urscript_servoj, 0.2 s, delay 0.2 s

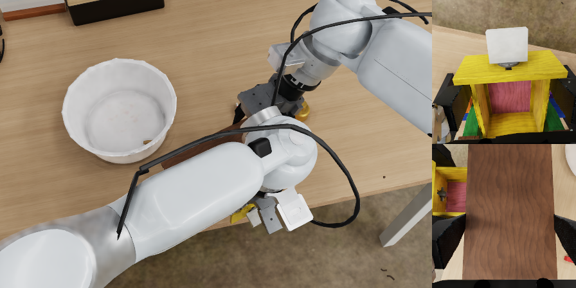R joints 44 65 -89 56 58 -2 -75, 594 -80 146, -12 49 -87, 97 25 1, 82. L joints -46 -84 84 -81 -9 -3 71, 506 -60 85, 17 5 -98, -25 97 1, 75. Camera 181 80 1010, 44 -11 -89, -24 -97 0
servoj([0.7746, 1.1328, -1.5570, 0.9794, 1.0205, -0.0348, -1.3165]) # right
rq_move(49) # right
servoj([-0.8090, -1.4702, 1.4734, -1.4109, -0.1553, -0.0467, 1.2408]) # left
rq_move(66) # left

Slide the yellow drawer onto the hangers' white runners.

servoj([0.7747, 1.1335, -1.5586, 0.9791, 1.0210, -0.0341, -1.3170]) # right
rq_move(14) # right
servoj([-0.8086, -1.4673, 1.4724, -1.4126, -0.1545, -0.0469, 1.2420]) # left
rq_move(32) # left
